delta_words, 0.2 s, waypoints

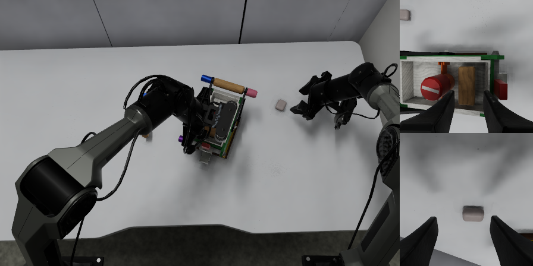R 278 802 447, -37 89 26, -47 6 -88, 59. L 12 722 329, 31 95 9, -34 19 -92, 34. Camera 853, -1 92 40, 100 1 0

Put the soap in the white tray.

R left 16 up 4 near 2 tipnear 2 tipleft 4 open 1 L right 0 tipaway 0 close 1
